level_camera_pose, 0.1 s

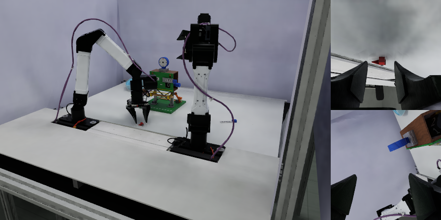R 72 182 1323, -35 40 85, -2 90 -44, 90. L -118 497 1156, 6 97 -25, 94 3 34, 45. Camera 513, 0 36 93, 100 0 0
R518546581465540585498590456090 L470624539506597475594503534045

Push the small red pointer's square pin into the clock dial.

L471626539507597475595501532044
